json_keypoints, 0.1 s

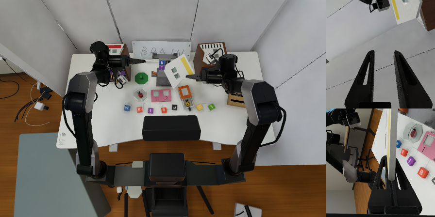R 393 -120 234, 20 94 -27, 29 -32 -90, 5. L 449 96 286, -2 -100 1, 50 -2 -87, 29. Camera -10 8 983, 32 0 -95, -2 -100 0
{"right": {"points": [369.6, -232.9, 266.2, 389.7, -115.7, 245.7, 397.1, -123.7, 222.8]}, "left": {"points": [452.2, 215.7, 284.6, 461.6, 95.2, 264.3, 437.1, 96.2, 306.8]}}

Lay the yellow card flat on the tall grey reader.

{"right": {"points": [375.5, -230.6, 282.6, 379.3, -111.6, 264.5, 387.2, -116.2, 246.7]}, "left": {"points": [451.4, 213.0, 284.5, 459.7, 92.5, 264.6, 435.6, 93.7, 306.6]}}
